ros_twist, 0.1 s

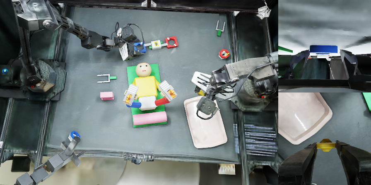R -60 -219 134, -3 13 -99, 40 91 11, 29. L 196 33 14, 23 -84 -49, 96 27 -1, 70. Camera -292 25 909, 28 0 -96, 5 -100 1

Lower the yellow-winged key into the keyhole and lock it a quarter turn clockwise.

right_twist: {linear: {x: 0.086, y: 0.112, z: 0.007}, angular: {x: 0.16, y: 0.36, z: -0.48}}
right_gripper: {position: 0.000}
left_twist: {linear: {x: 0.004, y: 0.000, z: -0.005}, angular: {x: -0.02, y: 0.05, z: 0.00}}
left_gripper: {position: 0.070}
